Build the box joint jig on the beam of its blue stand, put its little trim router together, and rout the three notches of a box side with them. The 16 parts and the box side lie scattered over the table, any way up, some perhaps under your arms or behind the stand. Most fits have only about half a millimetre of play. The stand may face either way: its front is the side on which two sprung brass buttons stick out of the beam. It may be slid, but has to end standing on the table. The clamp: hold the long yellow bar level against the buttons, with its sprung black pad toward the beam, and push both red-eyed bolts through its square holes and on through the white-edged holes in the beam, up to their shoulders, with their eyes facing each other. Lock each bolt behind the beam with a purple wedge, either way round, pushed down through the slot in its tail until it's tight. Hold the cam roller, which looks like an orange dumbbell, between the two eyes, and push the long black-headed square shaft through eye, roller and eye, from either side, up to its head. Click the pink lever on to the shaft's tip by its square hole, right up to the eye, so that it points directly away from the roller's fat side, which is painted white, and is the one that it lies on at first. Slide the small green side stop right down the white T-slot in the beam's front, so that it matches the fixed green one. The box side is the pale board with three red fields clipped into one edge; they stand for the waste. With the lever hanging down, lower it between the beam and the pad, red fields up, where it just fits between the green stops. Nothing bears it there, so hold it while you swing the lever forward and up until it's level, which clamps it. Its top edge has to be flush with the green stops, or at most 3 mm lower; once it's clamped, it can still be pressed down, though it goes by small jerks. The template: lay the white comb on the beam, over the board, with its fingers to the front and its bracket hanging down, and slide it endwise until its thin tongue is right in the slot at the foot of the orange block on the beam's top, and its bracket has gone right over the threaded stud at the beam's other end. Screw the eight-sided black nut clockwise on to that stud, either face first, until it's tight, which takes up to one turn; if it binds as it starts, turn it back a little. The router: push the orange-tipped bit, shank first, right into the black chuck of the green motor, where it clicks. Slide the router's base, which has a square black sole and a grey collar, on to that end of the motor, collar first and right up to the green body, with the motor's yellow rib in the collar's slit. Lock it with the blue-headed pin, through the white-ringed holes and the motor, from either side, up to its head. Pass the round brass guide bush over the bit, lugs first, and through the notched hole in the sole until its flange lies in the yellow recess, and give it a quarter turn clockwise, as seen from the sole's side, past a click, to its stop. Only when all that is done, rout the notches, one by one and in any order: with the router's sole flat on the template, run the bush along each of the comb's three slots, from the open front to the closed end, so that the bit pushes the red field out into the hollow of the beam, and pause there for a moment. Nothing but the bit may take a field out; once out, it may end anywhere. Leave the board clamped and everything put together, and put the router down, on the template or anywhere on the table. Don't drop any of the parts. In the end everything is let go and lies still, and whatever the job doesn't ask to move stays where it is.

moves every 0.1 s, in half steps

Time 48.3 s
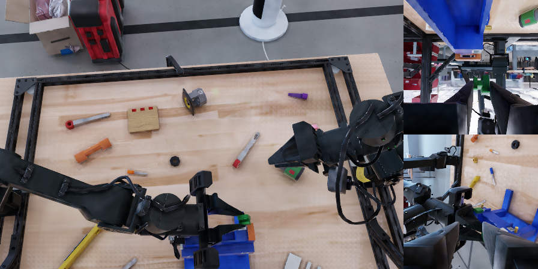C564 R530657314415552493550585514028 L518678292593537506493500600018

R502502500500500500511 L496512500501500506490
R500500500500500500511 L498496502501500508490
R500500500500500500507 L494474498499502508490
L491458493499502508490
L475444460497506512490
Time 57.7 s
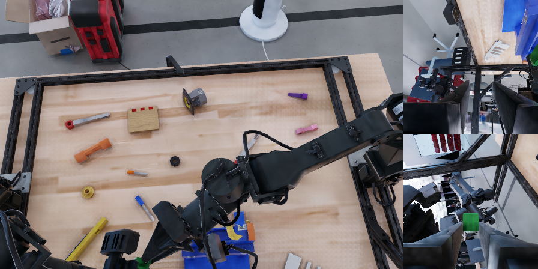C564 R474660271422521441525597502019 L479654254568571485515507599027

R529456603487498443490
R552478593487500439490
R568496580487498437490
R580524555489496435490 L490490503
R583544535492494433490 L477480506
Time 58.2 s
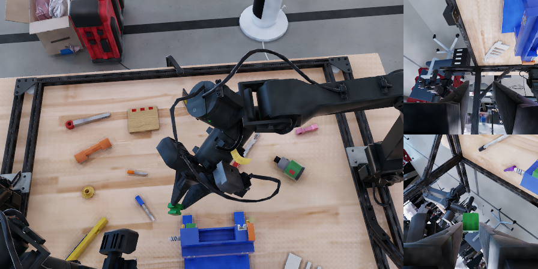C564 R487655293442551436571570492019 L478654254568572485515507599027

R585568515496490433490 L487470517500492500500
R584580501498486434490 L499466530498482500500
R587580493500484434490 L542492548498470502500
R593572490498484434490 L578518557500464502500
R581556493497486444490 L591532564500460502500
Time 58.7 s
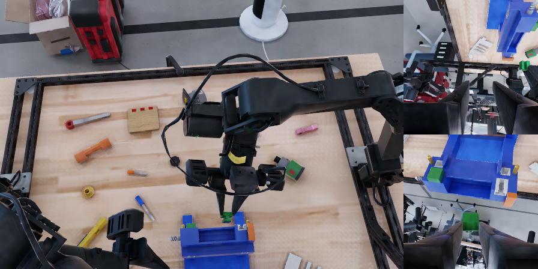C564 R511674294491571430599514502019 L486652265569573499493508599027

R567548494498490454490 L587532566500462500500
R534544497498494476490 L580534571498462500500
R512542497499498494490 L578536575498462500500
R502524498 L565532568500468500500
R500506500 L551530557500474500500
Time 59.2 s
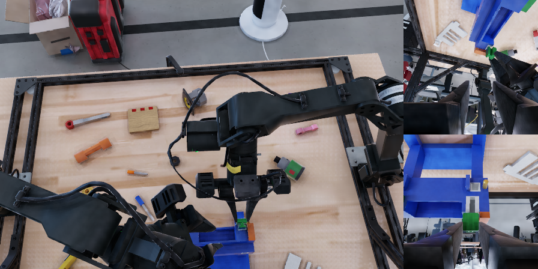C564 R517683293503571429600500505019 L505661282566573520463508593027

L535522541500482500500
L525518534500486500500
L512506519500492498500
L503500506
hold
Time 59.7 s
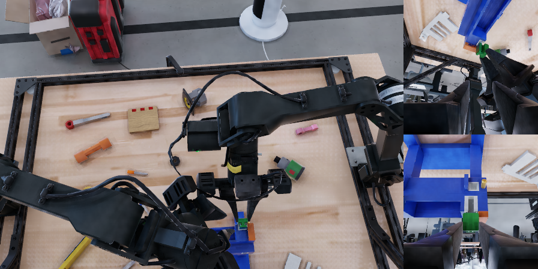C564 R517683293504571429600500505019 L510664287564573525456508590027

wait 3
R500498502
R500494502498498500490
R498500502
R498508500
R500512500
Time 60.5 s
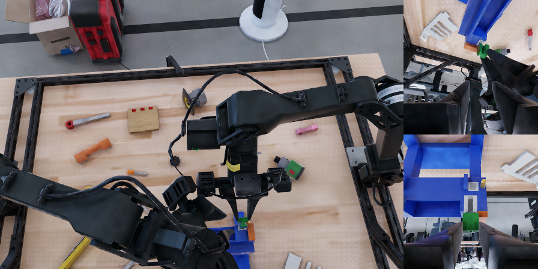C564 R517683293504570429600500506019 L510664287564572525456508590027

R500508500
R500508500
R500506500
R500508500
R500508500
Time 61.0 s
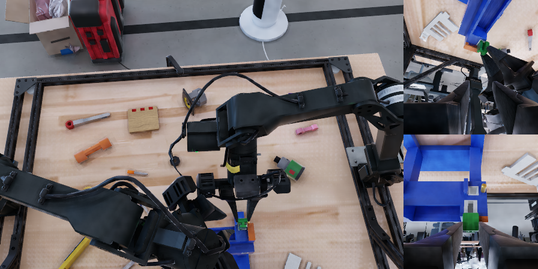C564 R517685294504570429600500506019 L510664287564572525456508590027

R500510500
R500510500
R500512500
R500512500
R500510500
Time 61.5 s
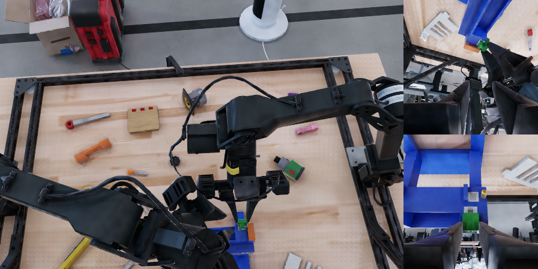C564 R517687294504570429600500506019 L510664287564572525456508590027

R500510500
R500512500
R500512500
R500508500
hold
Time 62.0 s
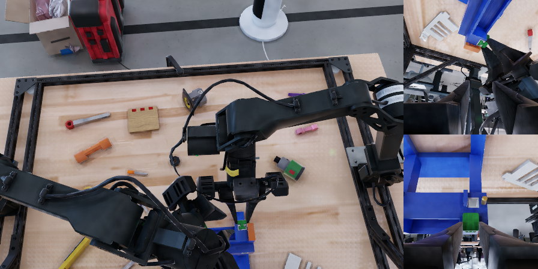C564 R517689294504570429600500506019 L510664287564572525456508590027

hold
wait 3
R500500500500500498514 L483500507496494502500
R500498500500500500512 L467500515492488503500
R500500500500500500510 L444500527486480503500
L427502536484474503500
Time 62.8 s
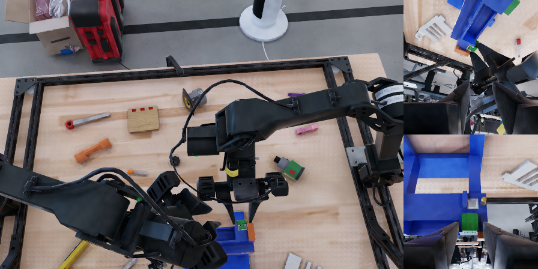C564 R517690294505570429600499506030 L501663291561575527447513584027

L400510546480466504500
L383516552476460504500
R499492506 L375524554478458504500
R499484514 L377530552480458504500
R498474526 L383540558478452504500
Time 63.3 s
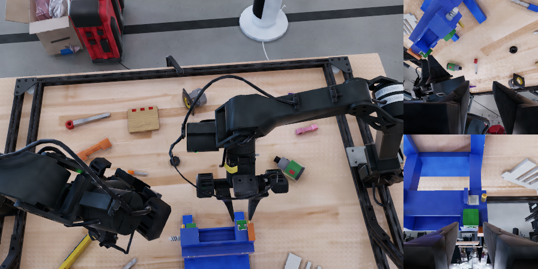C564 R517688295504570429600500506030 L475667303549581531424523560027

R499468534 L390548565478448502500
R499470530 L403556576476438502500
R502478522 L415560579476434502500
R501490510 L431558580476430502500
L441556577476430502500
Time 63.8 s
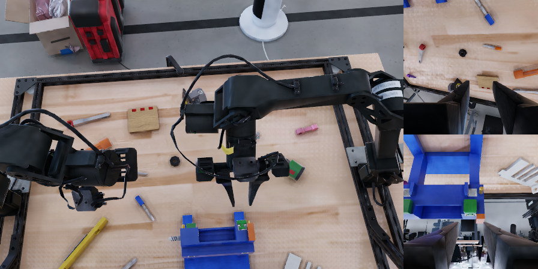C564 R517682301504570428600500506030 L450681324527590535404529500027

L453550576476430500500
L460546575478428500500
L463544577478428500500
L467542578478428498500
L465540577478430496500
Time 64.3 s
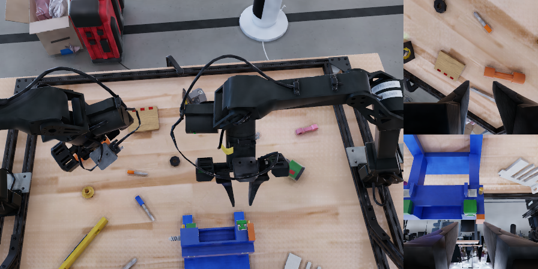C564 R517682301505570428600499506030 L440692345507596528425524438027

L465540577480430496500
L462538575480428496500
L458538573480428496500
L450538570482428495500
L446538568482428495500
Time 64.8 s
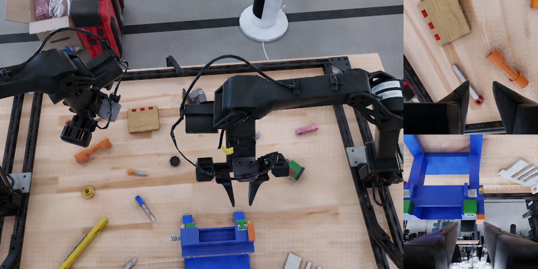C564 R517682301505570429600499506030 L430701361497599515472513405027

L440538563482428495500
L439538559483428493500
L450546546487442493500
L461556533488456495500
L481554514494480498500
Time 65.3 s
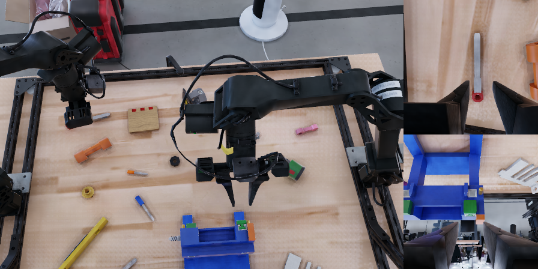C564 R517682301505570429600499506030 L416713374498600500528500404027

L492550503498494500500
L500528498
L500510500
hold
hold
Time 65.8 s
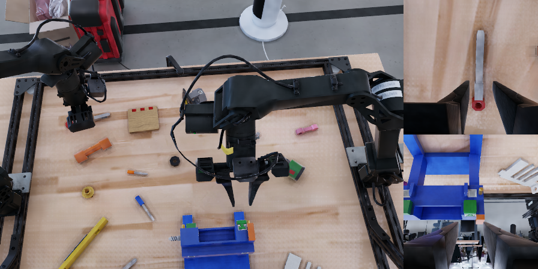C564 R517682301505570429600499506030 L416718374498600499529500404027

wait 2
L500508500500500498500
L498518500
L500534500498498498500
L502542500
L500538500
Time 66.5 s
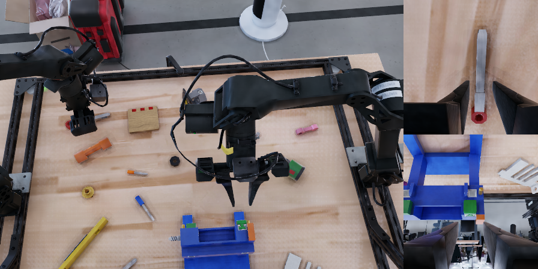C564 R517682301505570429600499506030 L416725374499600499530499404027

L500528500
L500514500
L500504500
hold
hold
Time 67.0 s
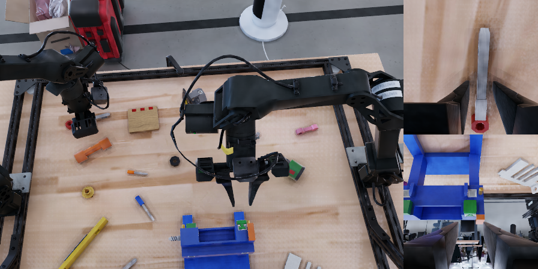C564 R517682301505570429600499506030 L416727374499600499530499405027

L500502498500500500474
L502500498500500498474
L500500500500500500487
L500500502500500500492
L502500502500500500492
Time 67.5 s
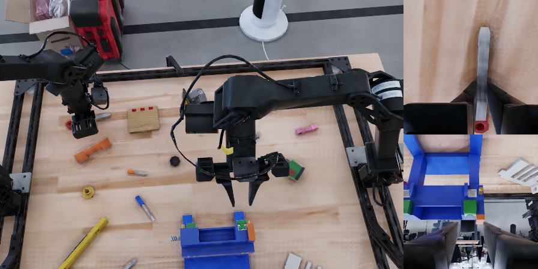C564 R517682301505570429600499506030 L416728374500600498530499405010

L502500502500500500492
hold
hold
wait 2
R488502503499498512512 L500482500
R477506506500498522512 L500466500
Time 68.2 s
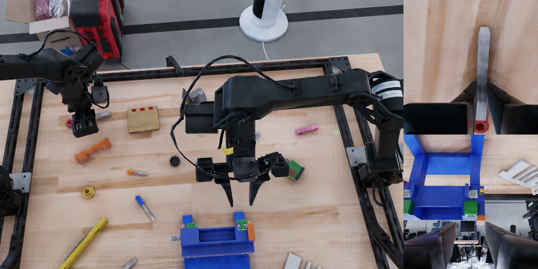C564 R516682301502570428600503507037 L416726375500600498530499405010

R459508511501496536507 L499440490502502500492
R448508516500494546500 L498426480502504498492
R436504523503490558500 L487424443504510498492
R425500528506488569500 L475428412504516498492
R425492532510490575500 L469440391506526501492
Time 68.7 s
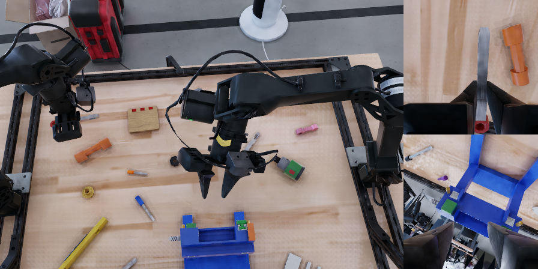C564 R503684305478567429589543514041 L414710364501600501523501403010

R429486532512490575500 L467448389508532501492
R437476531514490573500 L489454413514548501492
R443472533516490572500 L515454439520562500492
R449464536520492572500 L536454459522570500492
R455458534522492572500 L545454468522570502492
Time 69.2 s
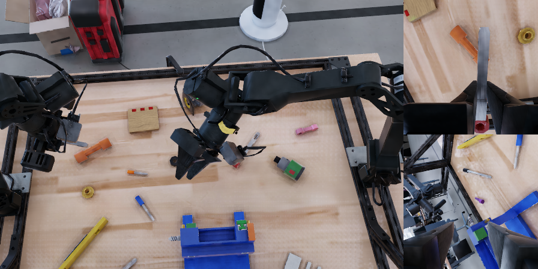C564 R487679314446551434545585528041 L414697345504599513479513403010

R465454533524494570500 L553452472524568502492
R473450534526494570500 L557452471524568500492
R481444533528496571500 L559448465524568498492
R487442533530496569500 L561448461524568498492
R497440530531500567500 L564446453524566498492
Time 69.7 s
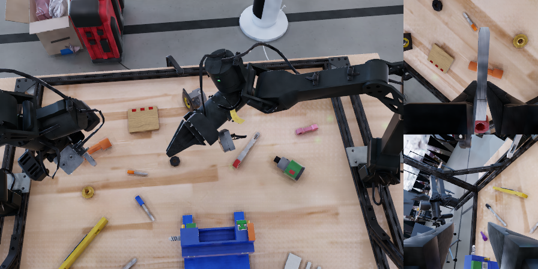C564 R480666324423523440484583553041 L430683335518594528425532442010

R506440525532500567500 L565444447526568498491
R516440525534502567500 L562442437526568496491
R522438524535504565500 L560440431527568494491
R517448513532504555500 L553440422527566492491
R510454503526504546500 L549440418527566492491
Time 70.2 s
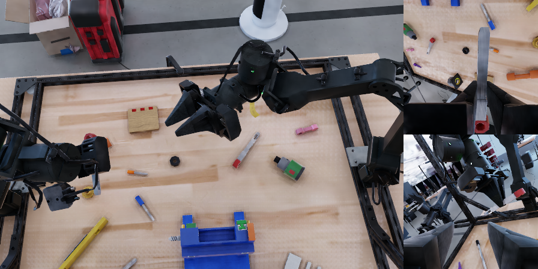C564 R483651329417496444449547572041 L445669317541586531409542502010

R489472487514502525500 L545442414527566492491
R472488478503500508500 L540442411525566490491
R479496482 L541444413525566488491
R492502495 L543448419525566488491
L560474483523552490491
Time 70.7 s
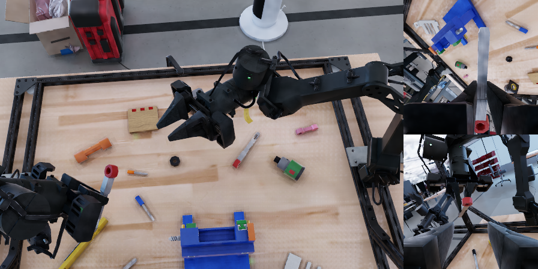C564 R480649326418492444446540574041 L456656297563576519431543558010

L575498540519538492491
L566510572513522493491
L548508572509516493491
L529508561506508495491
L520504546506506497491
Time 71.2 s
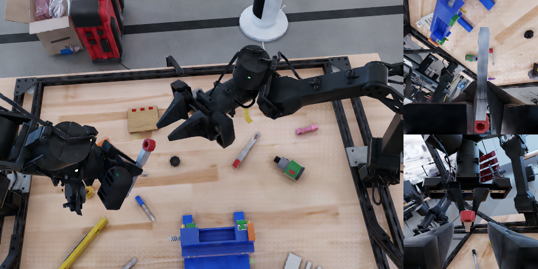C564 R480649326418492444446540574041 L469658312569571514444540573010

L508502521
L501500508
hold
hold
hold
R496500498502500502500
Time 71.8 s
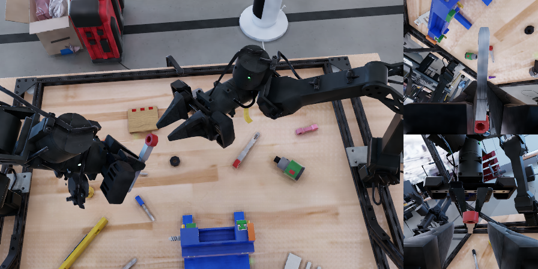C564 R480649326418492444446540574041 L470658314570570514445539574010

R493500493
R485500491502498504500
R481500486501496506500
R479498486
R479494486
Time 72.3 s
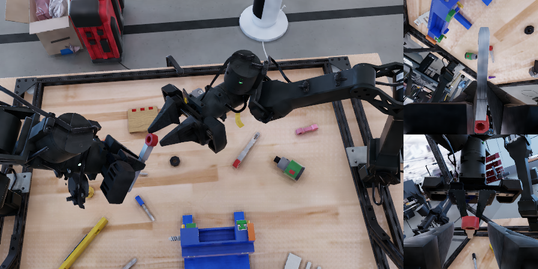C564 R475649323419490442443537573041 L470658314570570514445539574010

R483494489
R487498491
R494498496
hold
hold
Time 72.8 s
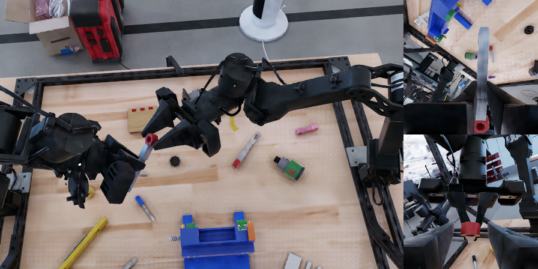C564 R473649321419490442443537573041 L470658314570570514445539574010

hold
R500500500500500500460
R500498500500500500460
R500498500500500500472
R500500500500500500479
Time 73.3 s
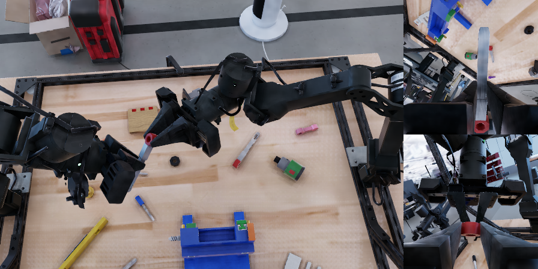C564 R473649321419490442443537573022 L470658314570570514445539574010

R500498500500500500479
R500500500500500500479
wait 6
L500502500500500500521
L500502500500500500521
L500500500500500500517
hold
hold
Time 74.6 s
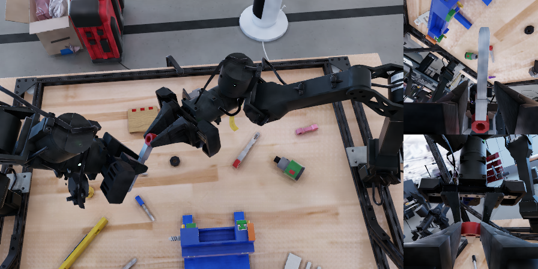C564 R473649321419490442443537573022 L470658314570570514445540574030

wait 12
R500514504493498493490
R499528508487496487490
R499552514478490478490 L488486497
R501566516472488472490 L474474494
R506588523461484461490 L467500491497502514500
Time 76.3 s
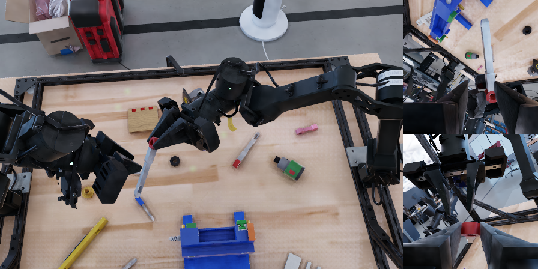C564 R473660324421493439447558562022 L467655313569571514445539574030

R512600525456482454490 L467536491493504530500
R520604526454482450490 L473590492488506547500
R524602522456484450490 L478624494483508557500
R530600523456484448490 L472638494477506562500
R536600521454484448490 L462634493473504564500
